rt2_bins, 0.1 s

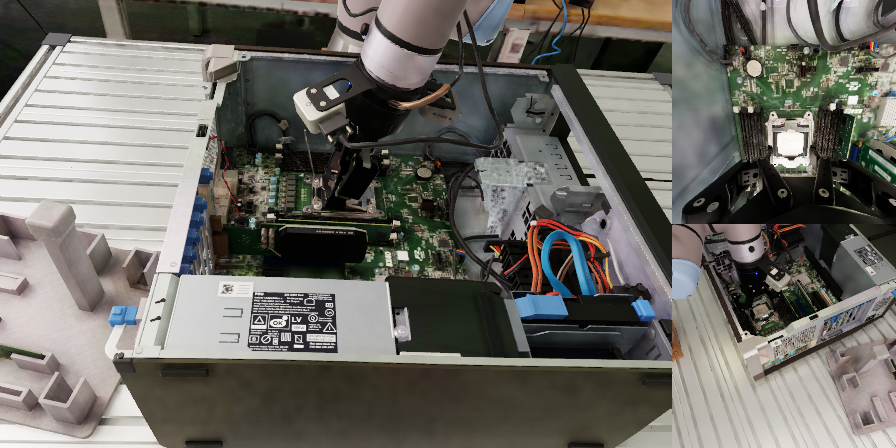R 327 -61 41, -1 -28 -96, 100 0 0, 60. Camera 810 -105 492, -67 7 -73, 2 100 8

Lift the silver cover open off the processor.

0 128 128 129 125 128 128 111
